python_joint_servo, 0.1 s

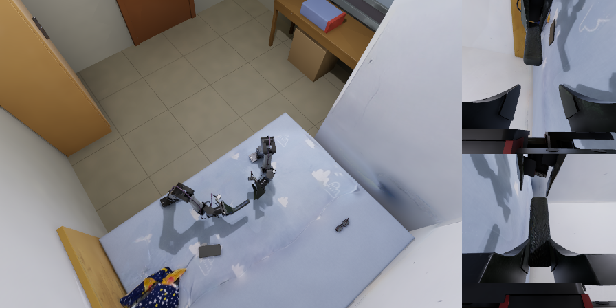R joints 34 113 44 66 -47 -91, 341 -46 161, 15 99 -4, 3 4 100, 36. L joints -22 103 28 69 52 80, 332 143 142, 27 -96 -6, -26 -1 -96, 87. Camera 731 -286 2039, -38 21 -90, 48 88 0
right.servo_j([0.599, 1.969, 0.760, 1.150, -0.825, -1.591])
right.gripper.move(0.036)
left.servo_j([-0.388, 1.791, 0.485, 1.203, 0.901, 1.394])
left.gripper.move(0.087)

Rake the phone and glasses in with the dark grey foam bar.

right.servo_j([0.601, 1.994, 0.770, 1.196, -0.851, -1.587])
right.gripper.move(0.000)
left.servo_j([-0.401, 1.857, 0.562, 1.273, 1.052, 1.577])
